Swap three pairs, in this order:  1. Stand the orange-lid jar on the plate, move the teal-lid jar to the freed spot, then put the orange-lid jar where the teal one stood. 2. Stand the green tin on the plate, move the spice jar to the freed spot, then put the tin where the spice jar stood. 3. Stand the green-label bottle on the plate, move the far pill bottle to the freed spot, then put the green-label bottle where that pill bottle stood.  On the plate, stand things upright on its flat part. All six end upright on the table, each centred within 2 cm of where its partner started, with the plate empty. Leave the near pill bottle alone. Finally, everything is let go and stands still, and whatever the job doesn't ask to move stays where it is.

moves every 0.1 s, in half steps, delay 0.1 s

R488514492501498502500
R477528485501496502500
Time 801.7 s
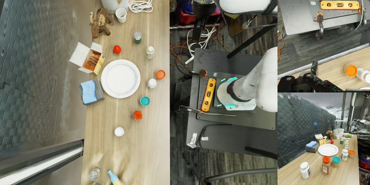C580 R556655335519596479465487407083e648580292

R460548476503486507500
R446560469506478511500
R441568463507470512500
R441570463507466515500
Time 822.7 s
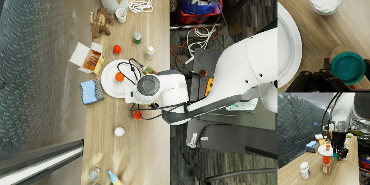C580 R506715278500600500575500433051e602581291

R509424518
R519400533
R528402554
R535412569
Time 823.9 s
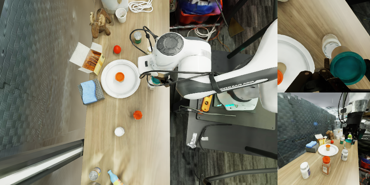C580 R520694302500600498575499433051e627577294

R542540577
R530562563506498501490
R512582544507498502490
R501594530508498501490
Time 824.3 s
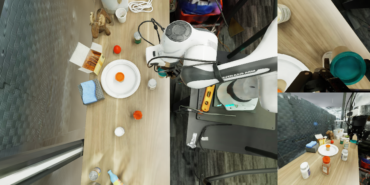C580 R527699310501600496574497433051e630577295

R492574525508498501490
R486572524508498501490
R483566524507498502490
R482564522507498502490
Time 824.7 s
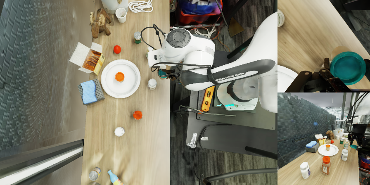C580 R528709311500600497574498433051e625577296

R484552521506498501490
R485546520
R484540521
R484538518
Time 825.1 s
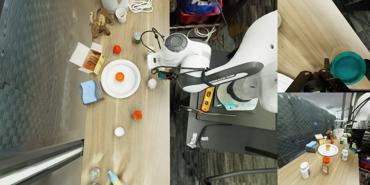C580 R528716312501600498575498434051e619578297

R484536518
R485534517
R485532517
R486532514
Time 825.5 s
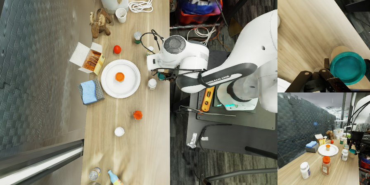C580 R528719312501600498575498434051e616578297

R486528514
R486524514
R486518514
R486514514
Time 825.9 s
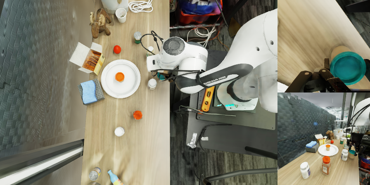C580 R528722312501600499575498434051e613579297

R486512514
R484510513
R489510512
R491508508503500500532
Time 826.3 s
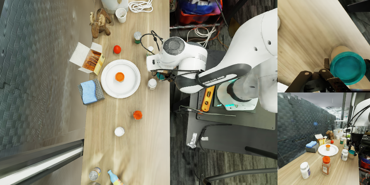C580 R528723313500600499575499434051e612579297

R491504505503500500532
R493500503502500499532
R494498502502500499524
R498500501502500499516
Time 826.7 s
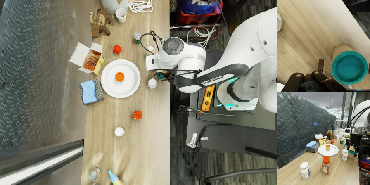C580 R526724314500600499575500434071e610579297

R503500500502500499508
R504500499
R504500499
R504500499
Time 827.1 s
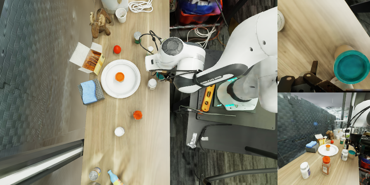C580 R526724314500600500575500434083e610579298

R504500499
R504500499
R504500499
R503500497
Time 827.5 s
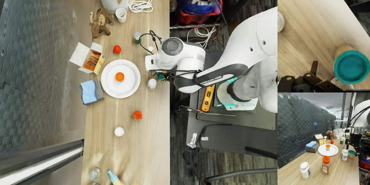C580 R526724314500600500575501434083e610579298

R503500497
R503500497
R502474499
R499448498
R477426498
R455410495
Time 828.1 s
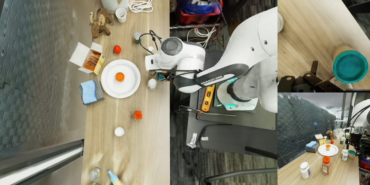C580 R526722314501600500575500434083e611579297

R432416493
R418430491
R410452491
R403470488
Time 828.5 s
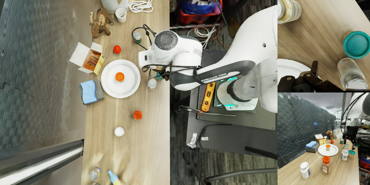C580 R518711314499600501575501434083e613578297

R395488488
R391500486
R387508484
R384510484
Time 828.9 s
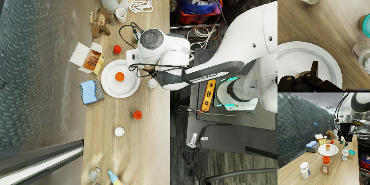C580 R505707313499600502575502434083e606580297

R384514484
R382514482493500498500
R412512481493500498500
R418516481493502498500
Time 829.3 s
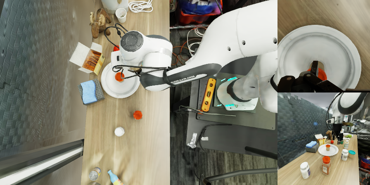C580 R490708313499600503575503434083e595584297

R425516481493502498500
R428516481492502499500
R442512480492500499500
R452518482492500499500
